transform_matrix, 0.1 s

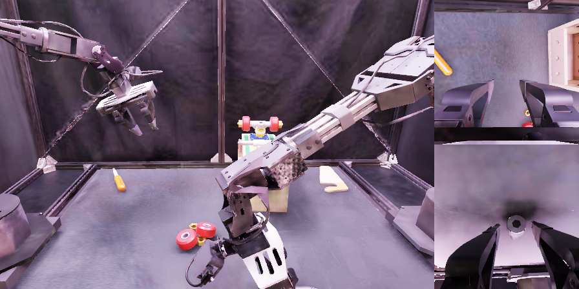R -105 -87 19, 2 -43 -90, 100 6 0, 36. L 245 202 196, 32 -38 -87, -15 -92 35, 35. Camera -467 43 409, 94 -4 -34, -4 -100 0
right matrix: -0.054 0.998 0.022 -0.105 0.901 0.058 -0.430 -0.087 -0.431 -0.003 -0.902 0.019; gripper: 0.036
left matrix: 0.935 -0.151 0.320 0.245 -0.018 -0.924 -0.383 0.202 0.353 0.352 -0.867 0.196; gripper: 0.035

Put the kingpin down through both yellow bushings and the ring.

right matrix: -0.055 0.998 0.022 -0.105 0.900 0.059 -0.431 -0.088 -0.431 -0.004 -0.902 0.019; gripper: 0.000
left matrix: 0.935 -0.151 0.320 0.245 -0.019 -0.924 -0.383 0.202 0.353 0.352 -0.867 0.196; gripper: 0.034
